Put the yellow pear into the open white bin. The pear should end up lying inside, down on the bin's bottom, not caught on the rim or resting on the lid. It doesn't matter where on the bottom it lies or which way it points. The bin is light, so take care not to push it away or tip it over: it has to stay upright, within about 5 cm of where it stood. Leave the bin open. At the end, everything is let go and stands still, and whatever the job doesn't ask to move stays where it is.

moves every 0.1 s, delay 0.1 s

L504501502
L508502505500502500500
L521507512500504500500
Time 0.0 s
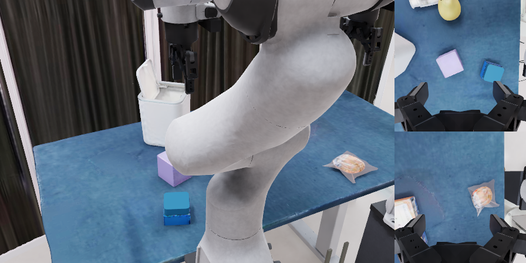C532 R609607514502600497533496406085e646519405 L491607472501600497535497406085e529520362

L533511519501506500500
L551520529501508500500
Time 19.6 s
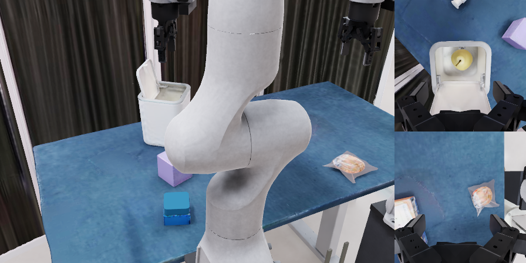C532 R609607514502600497533496406085e646519405 L478610529500600500477500403085e511515417

hold
hold
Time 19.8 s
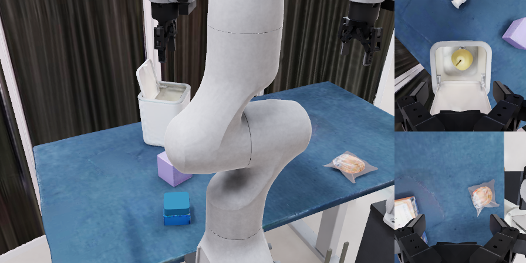C532 R609607514502600497533496406085e646519405 L478610529500600500477500403085e511515418

done
